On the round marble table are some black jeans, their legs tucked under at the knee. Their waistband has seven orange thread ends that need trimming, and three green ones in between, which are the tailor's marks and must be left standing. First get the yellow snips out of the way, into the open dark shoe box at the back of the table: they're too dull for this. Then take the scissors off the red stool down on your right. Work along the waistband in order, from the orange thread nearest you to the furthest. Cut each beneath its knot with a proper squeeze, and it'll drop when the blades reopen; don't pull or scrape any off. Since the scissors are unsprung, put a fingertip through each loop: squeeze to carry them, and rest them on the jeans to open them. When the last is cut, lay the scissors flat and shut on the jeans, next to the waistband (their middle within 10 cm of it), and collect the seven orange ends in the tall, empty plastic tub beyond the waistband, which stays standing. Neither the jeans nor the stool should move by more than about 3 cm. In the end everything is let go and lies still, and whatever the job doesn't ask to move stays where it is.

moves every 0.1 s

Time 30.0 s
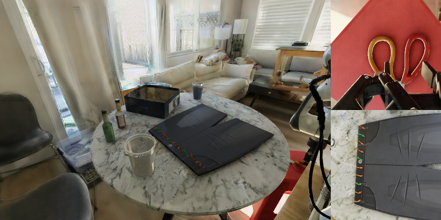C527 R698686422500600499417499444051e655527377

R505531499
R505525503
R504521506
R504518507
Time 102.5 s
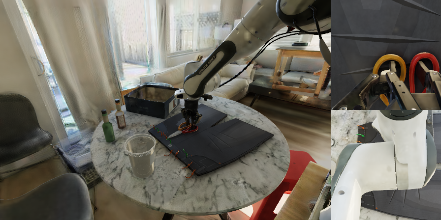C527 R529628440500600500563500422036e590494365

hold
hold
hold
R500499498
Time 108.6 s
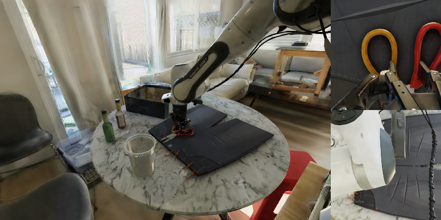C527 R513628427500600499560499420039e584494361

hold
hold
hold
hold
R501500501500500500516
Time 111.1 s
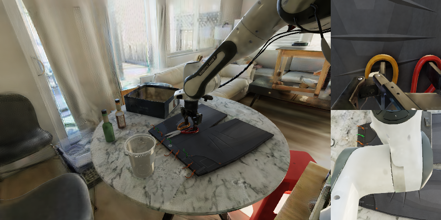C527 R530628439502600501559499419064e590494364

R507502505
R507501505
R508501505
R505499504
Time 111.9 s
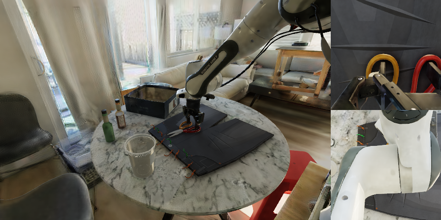C527 R532627441502600501559500419063e591493365

R500500499499498501460
R500500499499499501460
R500500499499499501460
R500500499499500501460
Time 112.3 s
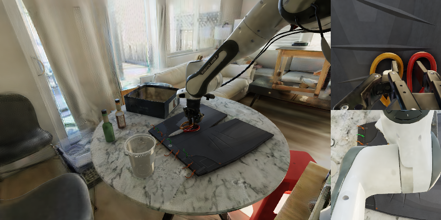C527 R533627441501600501560500420029e591493365

R499500498499500501468
R499500498499500501474
R498500498499500501474
R499500498499500501474
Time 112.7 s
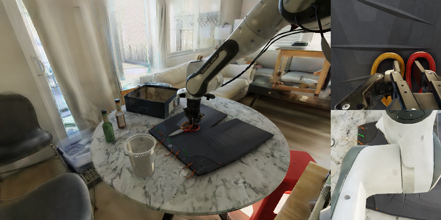C527 R533627441501600500560500420027e592493365

hold
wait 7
R500499500
R500497500
R489497510
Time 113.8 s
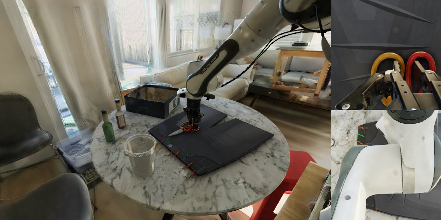C527 R532627441500600499560500420026e592494365

R478497521500498499490
R470497530
R472503525
R477509517
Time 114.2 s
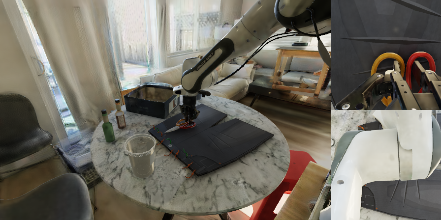C527 R527625445500600499561499421026e590496366

R486511511
R491509509
R495506509501500499514
R496503508501500499510
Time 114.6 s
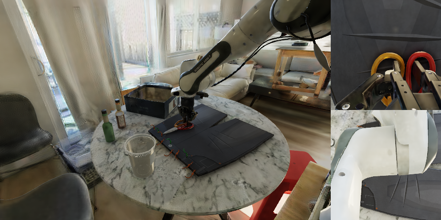C527 R525627445500600499562499421030e589499368

R496502508501500499510
R496503507
R497504506
R498505504
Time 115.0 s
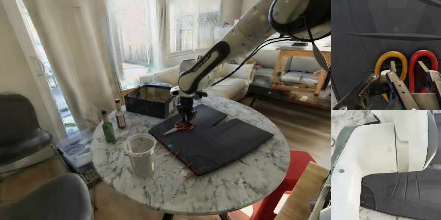C527 R524627447499600499562499421036e589499368

R500504503
R502502503
R503500502
R503499502
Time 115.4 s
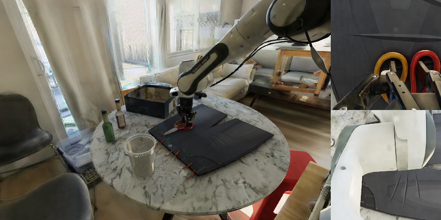C527 R523628447500600499562499422036e588501369

R502499501
R494499495
R487500490501502500500
R487500490
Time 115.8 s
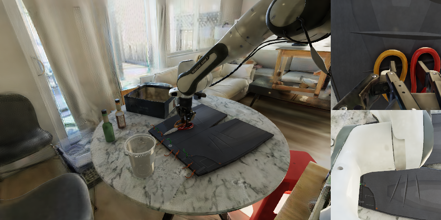C527 R522628446500600499562499421036e587501368

R486500489
R488500491
R489500492
R491500493
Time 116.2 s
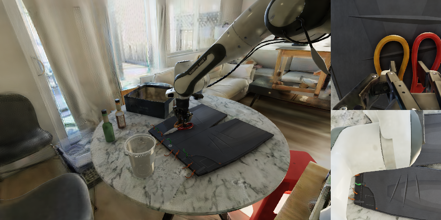C527 R518628444501600500562499421036e585501367

R492500494
R495500496
R498501498
R499501499500502500521
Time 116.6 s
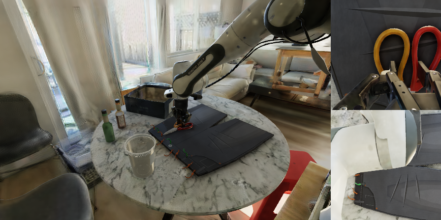C527 R517628443501600500562499421038e585501367

R500501499500502500521
R499501499500502500518
R499501499500501500509
hold
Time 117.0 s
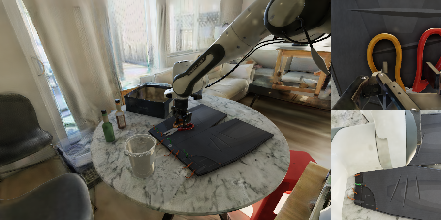C527 R517628443501600500561499421058e584501367

hold
hold
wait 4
R498500498
R495499496
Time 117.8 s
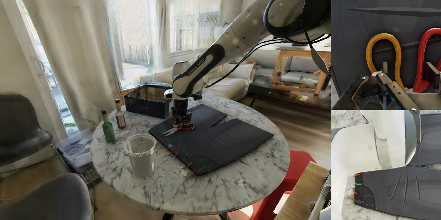C527 R516628442501600500560499420058e584501367

R493499495
R493499495
R495499497
R498499498
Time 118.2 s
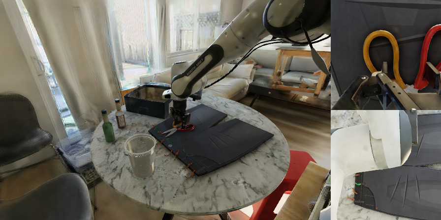C527 R515628441501600500561499420058e583501367

hold
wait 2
R494499495500501501500
R490500491500502501500
R486500488
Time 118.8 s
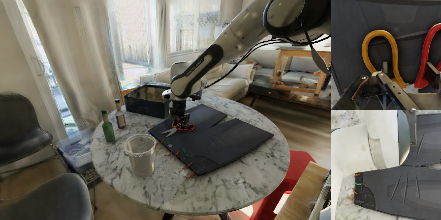C527 R513628440501600500560499420058e583501366

R486500487500502501500
R488500488
R490499490
R492499490
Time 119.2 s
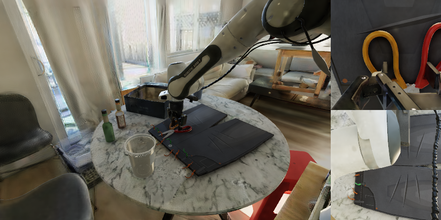C527 R510628437501600500559499419058e581501365

R493499490
R493499490
R496499492
R498499495
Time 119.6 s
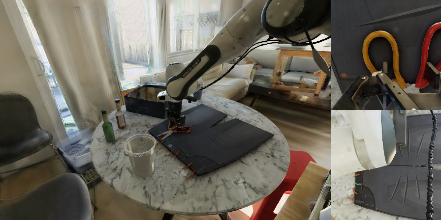C527 R508628436501600500558499419058e581501365

R500499496
R500499497
R500499497
R500499497
R500499497500500501460
R500499497500500501460
